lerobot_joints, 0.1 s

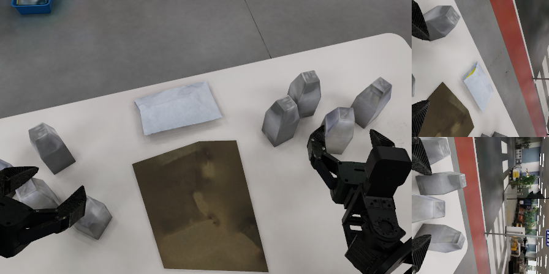R joints 7 -19 10 -114 -26 18 -41, 528 -314 127, 90 -36 -26, -37 -93 0, 85. L joints -17 42 -12 -114 34 55 -20, 551 199 152, 64 -49 -59, -61 -79 -1, 85. Camera 232 42 745, 48 -14 -87, -27 -96 0
{"right_j1.pos": 7.3, "right_j2.pos": -18.9, "right_j3.pos": 10.5, "right_j4.pos": -113.8, "right_j5.pos": -25.7, "right_j6.pos": 17.7, "right_j7.pos": -40.7, "right_grip.pos": 90, "left_j1.pos": -17.0, "left_j2.pos": 42.3, "left_j3.pos": -11.6, "left_j4.pos": -114.0, "left_j5.pos": 34.0, "left_j6.pos": 54.7, "left_j7.pos": -19.8, "left_grip.pos": 90}

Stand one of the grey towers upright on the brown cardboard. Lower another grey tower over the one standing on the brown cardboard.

{"right_j1.pos": 7.3, "right_j2.pos": -18.9, "right_j3.pos": 10.5, "right_j4.pos": -113.8, "right_j5.pos": -25.7, "right_j6.pos": 17.7, "right_j7.pos": -40.7, "right_grip.pos": 89, "left_j1.pos": -4.5, "left_j2.pos": 44.8, "left_j3.pos": -5.0, "left_j4.pos": -118.0, "left_j5.pos": 34.6, "left_j6.pos": 44.8, "left_j7.pos": -21.2, "left_grip.pos": 90}
